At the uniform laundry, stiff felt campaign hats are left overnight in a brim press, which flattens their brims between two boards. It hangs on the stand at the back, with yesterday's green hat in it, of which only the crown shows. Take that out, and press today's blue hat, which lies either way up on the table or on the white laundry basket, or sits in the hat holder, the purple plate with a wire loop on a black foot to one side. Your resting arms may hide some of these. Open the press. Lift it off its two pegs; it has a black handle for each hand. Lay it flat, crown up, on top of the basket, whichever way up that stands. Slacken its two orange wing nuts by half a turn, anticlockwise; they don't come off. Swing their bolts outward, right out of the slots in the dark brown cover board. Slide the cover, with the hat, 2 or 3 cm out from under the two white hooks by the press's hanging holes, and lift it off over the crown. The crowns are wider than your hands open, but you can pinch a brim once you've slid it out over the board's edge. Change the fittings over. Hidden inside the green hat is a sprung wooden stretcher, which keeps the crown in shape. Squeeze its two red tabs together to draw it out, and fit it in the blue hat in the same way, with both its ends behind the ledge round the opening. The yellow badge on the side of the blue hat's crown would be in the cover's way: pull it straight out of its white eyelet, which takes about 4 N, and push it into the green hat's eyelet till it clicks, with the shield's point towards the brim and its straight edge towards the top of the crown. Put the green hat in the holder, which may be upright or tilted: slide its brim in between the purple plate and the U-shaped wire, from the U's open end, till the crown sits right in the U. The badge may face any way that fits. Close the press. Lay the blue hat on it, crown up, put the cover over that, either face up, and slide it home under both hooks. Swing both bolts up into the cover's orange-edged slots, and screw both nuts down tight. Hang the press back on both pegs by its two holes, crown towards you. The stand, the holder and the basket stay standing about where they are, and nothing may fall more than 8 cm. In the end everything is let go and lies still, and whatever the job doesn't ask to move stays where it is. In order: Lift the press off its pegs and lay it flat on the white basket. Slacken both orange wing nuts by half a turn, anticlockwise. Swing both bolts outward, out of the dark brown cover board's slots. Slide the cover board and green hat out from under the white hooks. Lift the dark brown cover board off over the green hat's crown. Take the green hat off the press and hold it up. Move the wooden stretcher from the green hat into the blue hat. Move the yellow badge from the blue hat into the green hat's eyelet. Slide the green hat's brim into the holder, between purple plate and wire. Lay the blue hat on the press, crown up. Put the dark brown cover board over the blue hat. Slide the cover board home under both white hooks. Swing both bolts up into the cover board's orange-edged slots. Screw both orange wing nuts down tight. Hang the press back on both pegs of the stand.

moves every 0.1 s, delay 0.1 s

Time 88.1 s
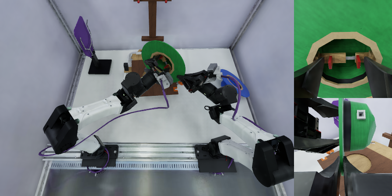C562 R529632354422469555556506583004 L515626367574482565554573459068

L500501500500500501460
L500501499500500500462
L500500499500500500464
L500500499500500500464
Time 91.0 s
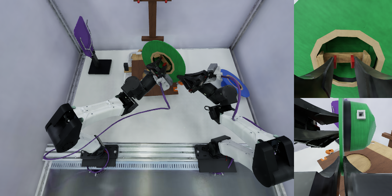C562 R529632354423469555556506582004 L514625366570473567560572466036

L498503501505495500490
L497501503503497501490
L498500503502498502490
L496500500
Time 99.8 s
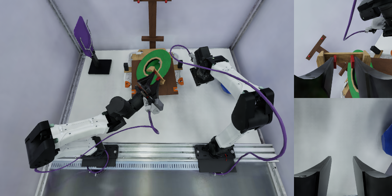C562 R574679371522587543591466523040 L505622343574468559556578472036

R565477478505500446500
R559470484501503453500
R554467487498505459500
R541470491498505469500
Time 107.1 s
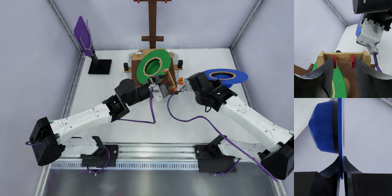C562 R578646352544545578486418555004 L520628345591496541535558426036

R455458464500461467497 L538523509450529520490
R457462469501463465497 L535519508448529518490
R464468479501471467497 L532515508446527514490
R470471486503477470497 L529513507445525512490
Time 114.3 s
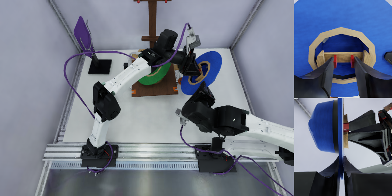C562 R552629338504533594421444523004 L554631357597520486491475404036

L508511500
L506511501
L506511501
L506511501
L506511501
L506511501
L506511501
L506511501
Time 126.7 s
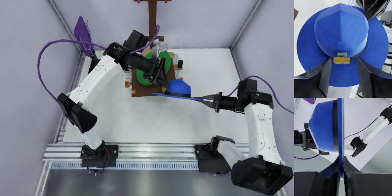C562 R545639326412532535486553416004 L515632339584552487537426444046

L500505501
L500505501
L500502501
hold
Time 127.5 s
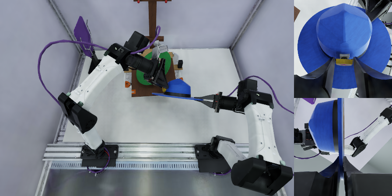C562 R545639326412532535486553416004 L515633339584553488539426446031

L499499499500500500473
L499499499500500500473
L499499499500500500473
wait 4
L495498498
L490496496499501500490
L485495495
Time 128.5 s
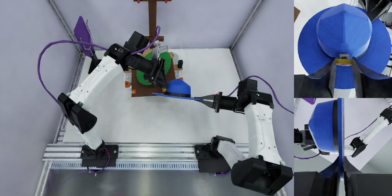C562 R545639326412532535486553417004 L515633339584553488539426445027

L481494494
L475493493
L473491493498503500490
L476491495499503500490
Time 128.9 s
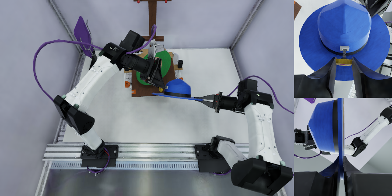C562 R545638326412532535486554417004 L510631338584554489540426446028

L480491497499502499490
L488491498500502498490
L493491498500503497490
L497492498500503497490
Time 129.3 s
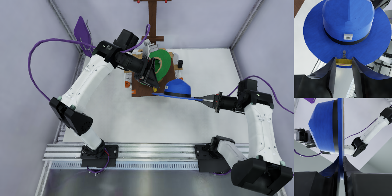C562 R545638326412532535486554417004 L505630338583555489542427447028

L498493499500503497490
L499494500500502497490
L499494500500502497490
L500495501500502497490
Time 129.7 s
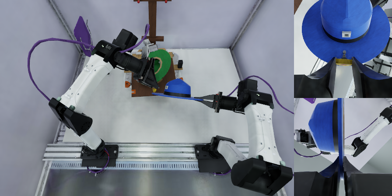C562 R545638326412532535486554417004 L504629337583555488541426446028

L500497500
hold
L501503501
L501503501
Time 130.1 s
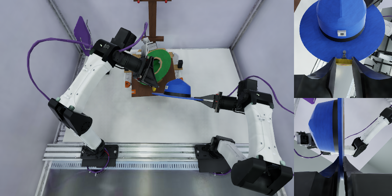C562 R545639326412532535486553417004 L504627337584552487538426445028

L501503502
L501504502
L501503502
L501503502
L501503502
L500502501
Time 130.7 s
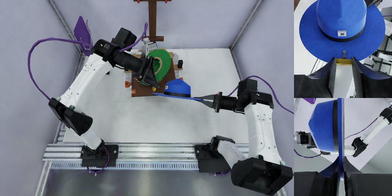C562 R545639326412532535486553416004 L504628337584552487538425445028

hold
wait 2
R503503500508498491497
R506505500516496481497
R512504501525494470497
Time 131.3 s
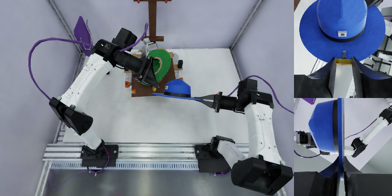C562 R545639326413534535488555418004 L504628338584553487538425446028

R517502502532492463497
R522501504535491461497
R525502505536490460497
R528501508536489460497
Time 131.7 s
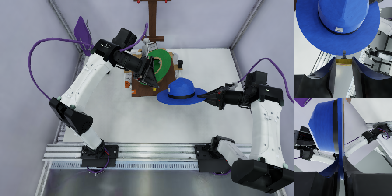C562 R549637328423548543514577438004 L504628338584553487538425446028

R530499511538489460497
R532496516540489461497
R533495520542489462497
R534492525545489462497
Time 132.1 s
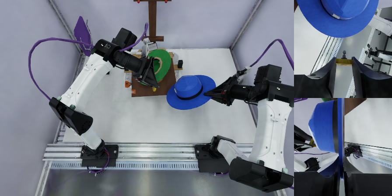C562 R556635330435555553542584465004 L504628338584553487538425446028

R534487528548489461497
R534484530549488460497
R534484532550488459497
R533489534547488457497
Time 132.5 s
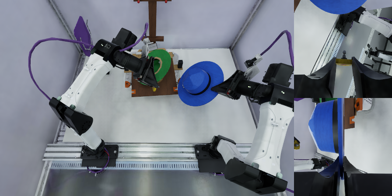C562 R566633338448549570572569505004 L504628338584553487538425446028

R531494535545488457497
R529499537541487455497
R531502539539488452497
R531507542535489448497
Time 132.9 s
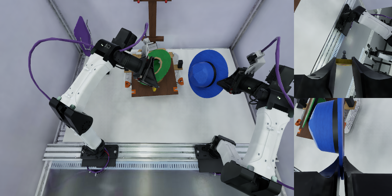C562 R574634346455538581588533534004 L504628338584553487538425446028

R532512544532490445497
R529517546527490443497
R529521549523491442497
R529526552518492441497
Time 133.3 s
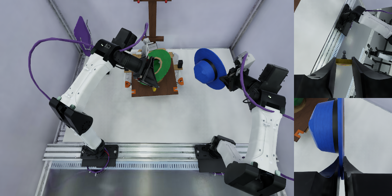C562 R579638355459536584588489547004 L504628338584553487538425446028

R527526552516492440497
R526524554514491440497
R525522556514490440497
R525520561514488441497
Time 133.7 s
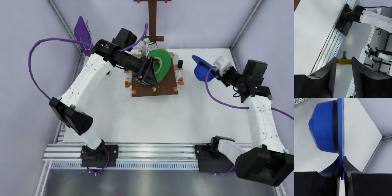C562 R583651370469548582559442556004 L504628338584553487538425446028

R524520564515487442497
R523521563515487448497
R521520562515488453497
R515522544514492468497
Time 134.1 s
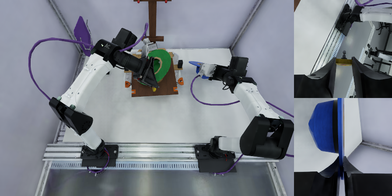C562 R588665386480557579517422560004 L504628338584553487538425446028

R510524528512496480497
R505518513510498489497
R503512508508499493497
R502506507508500494497
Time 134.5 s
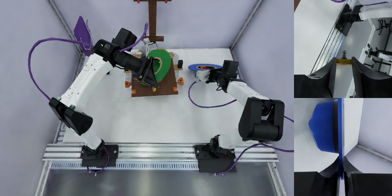C562 R590677393484559579499419559004 L504628338584553487538425446028

R502507505506501495497
R502506502504501496497
R502505501503501496497
R502504499502501497497
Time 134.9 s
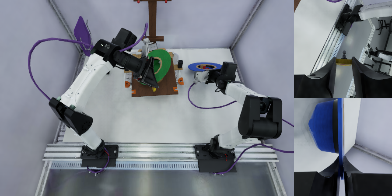C562 R591678394485555582498417556004 L504628338584553487538425446028

R502504499501501497497
R501504499501501497497
R502504499501501497497
R502504499501501497497
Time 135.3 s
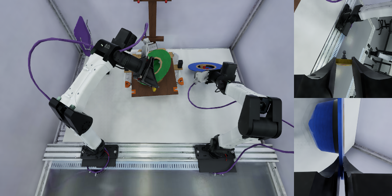C562 R591678394485555582497417555004 L504628338584553487538425446028

R502503499
R501502499
R501502499
R501502499
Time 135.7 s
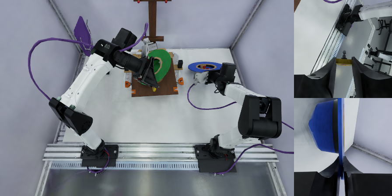C562 R591679394486554583495416554004 L504628338584553487538425446028

R501502499
R501502499
R501502499
R501502499
R501502499
R501502499
R501502499
R501502499
R501502499
R501502499
R501502499
R501502499
R501502499
R500502499
R500502499499501500537
R500502499499501500537
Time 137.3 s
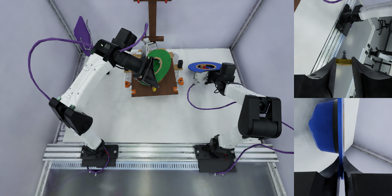C562 R591679394486554583495416554006 L504628338584553487538425446028

R500501499499500500531
R497495501
R497491503503498501500
R497491503503498501500
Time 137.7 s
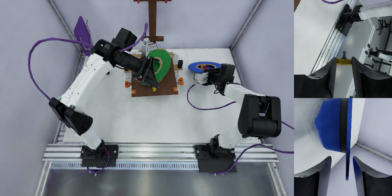C562 R592681393489557581496418557040 L504628338584553487538425445028

R497491503503499501500
R497492502502498501500
R497494502
R498490489500498502500
R499487476499499502500
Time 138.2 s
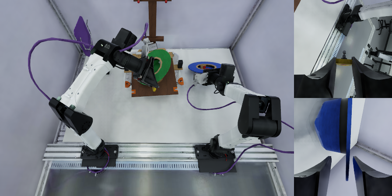C562 R591681393488557581496418557040 L504628338584553487538425446028

R498478458497501509500
R496472447495503514500
R486476454490509529500
R474487463485513541500
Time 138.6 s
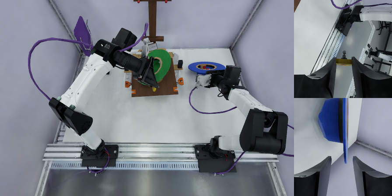C562 R591672383485556582501417556040 L504628338584553487538425446028

R461499474478515549500
R456495481475516552500
R447484489474516551500
R442481493471516550500
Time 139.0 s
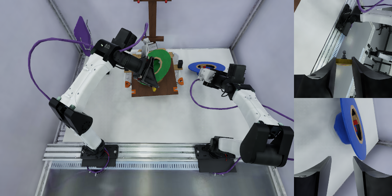C562 R584670376475560576534432564040 L504628338584553487538425446028

R438483496466516548500
R436485496462515546500
R436482496459515544500
R437478495457515542500
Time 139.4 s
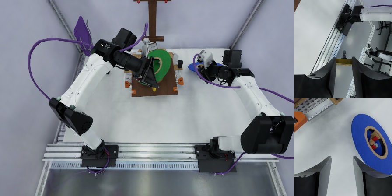C562 R566662378456563564568476570040 L504628338584553487538425446028

R441474493457515541500
R444471491457515540500
R449469489457516540500
R451467490458517539500
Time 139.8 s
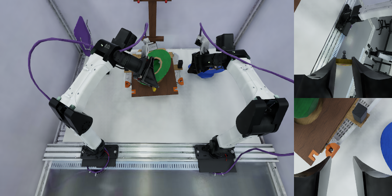C562 R550654380440563549577526559040 L504628338584553487538425446028

R455468489459517538500
R458469489461517537500
R465473490466514532500
R470476493471512528500
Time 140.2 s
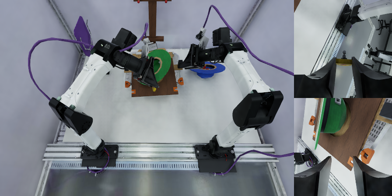C562 R539647378428557540569567528040 L504628338584553487538425446028

R477482496479508520500
R482489497485505515500
R488495497490502509500
R491498498494501506500
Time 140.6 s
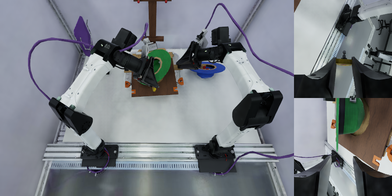C562 R533642377422551537557582507040 L504628338584553487538425446028

R494499498497500504500
R494500499498499503500
R494500498499498503500
R495499498499498502500
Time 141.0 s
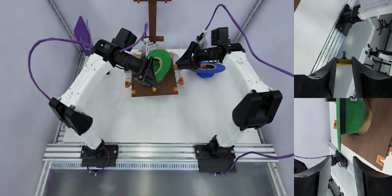C562 R533642377422550537555583503040 L504628338584553487538425446028

R495499498
R497501499
hold
hold
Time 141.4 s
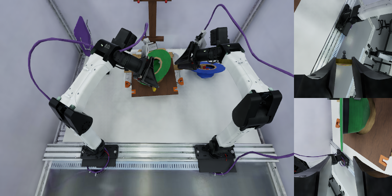C562 R531641376420549535554584504040 L504628338584553487538425446028

R500502501
R501502501
hold
hold
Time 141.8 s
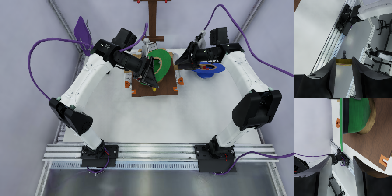C562 R531641376420549535553584504040 L504628338584553487538425446028

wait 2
R495501507500501500500
R490503513499502499500
R485504516
R484503518501503499500
R486498517503503499500
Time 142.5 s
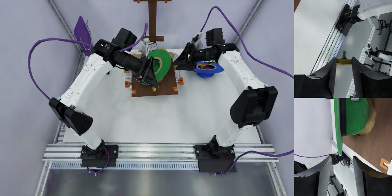C562 R528645378420550532553585500040 L504628338584553487538425446028

R488496516505503499500
R488497516505503499500
R488499515505503499500
R488500513504503498500
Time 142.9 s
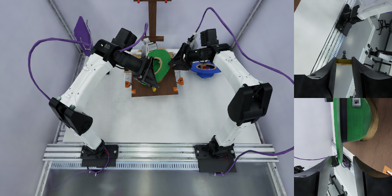C562 R524647380420550532553585500040 L504628338584553487538425446028

R489500512503503498500
R493499510503503498500
R497497509503503499500
R500494509504503499500
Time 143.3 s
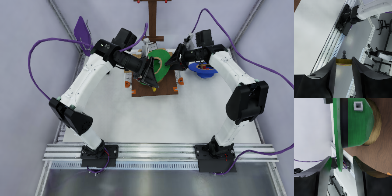C562 R520649382420551532553585500040 L504628338584553487538425446028

R501493508504503499500
R502494507503502499500
R502495507503502499500
R501495506503502499500
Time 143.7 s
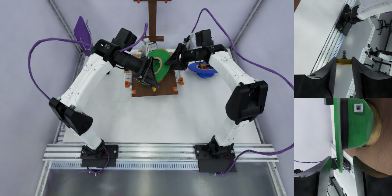C562 R520649382420550533553585501040 L504628338584553487538425446028

R501495505503502499500
R501496504
R501496502
R500497500
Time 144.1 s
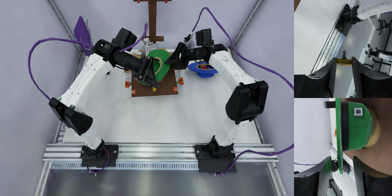C562 R520648384421551535554584502040 L504628338584553487538425446028

R500498499
hold
R500499499500500500460
R500499499500500500460
